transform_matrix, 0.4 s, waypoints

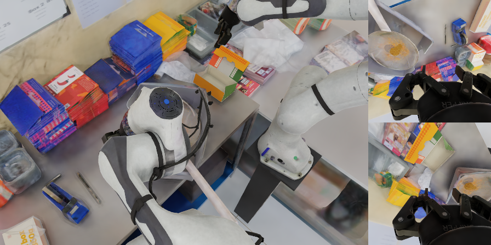R 406 -376 292, 29 17 -94, -65 76 -6, 67. L 303 173 345, 48 9 -87, 25 94 24, 78. Camera -115 354 1098, 37 -38 -85, -72 -69 0
right matrix: -0.705 -0.649 0.286 0.406 -0.629 0.758 0.171 -0.376 -0.328 -0.059 -0.943 0.292; gripper: 0.067
left matrix: -0.841 0.251 0.480 0.303 0.333 0.939 0.091 0.173 -0.428 0.236 -0.873 0.345; gripper: 0.078

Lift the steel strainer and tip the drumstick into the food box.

right matrix: -0.549 -0.810 0.204 0.435 -0.798 0.581 0.161 -0.386 -0.249 -0.074 -0.966 0.259; gripper: 0.066
left matrix: -0.811 0.312 0.495 0.265 0.405 0.910 0.088 0.118 -0.423 0.272 -0.864 0.319
